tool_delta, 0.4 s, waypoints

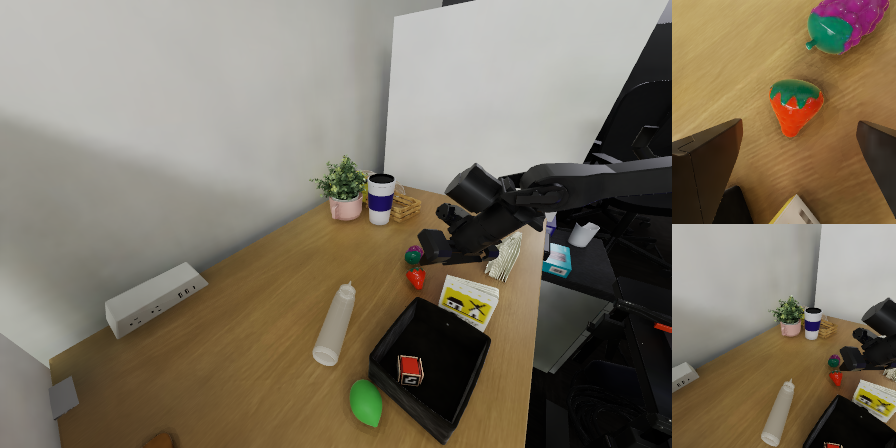R 209 360 398, -42 85 32, 89 32 32, 66. Camera 652, -2 53 85, 100 4 0

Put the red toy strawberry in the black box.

R503502568493505496499
